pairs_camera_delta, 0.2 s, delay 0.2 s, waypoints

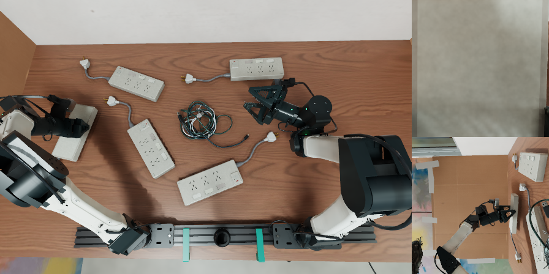R 131 -113 653, -90 -40 15, 2 31 95, 92. L -482 -43 821, 17 -7 98, 97 17 -16, 86. Camera 788, -3 -32 -95

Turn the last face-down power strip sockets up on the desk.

R: position x=-44 y=-14 z=+22 rotation rx=-1.2 ry=+1.6 rz=+2.8 grip=+1 | L: position x=+72 y=-58 z=-104 rotation rx=+2.1 ry=+16.6 rz=-8.7 grip=-12
